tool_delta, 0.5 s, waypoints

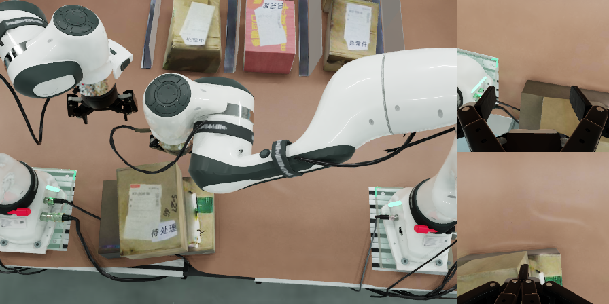R -101 913 304, -5 99 9, 100 6 -6, 0. L -285 935 391, -13 99 -10, 98 14 14, 89. Camera 1160, 1 95 31, 100 -1 0

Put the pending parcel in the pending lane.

R426485487509512503500 L487502495499487500500
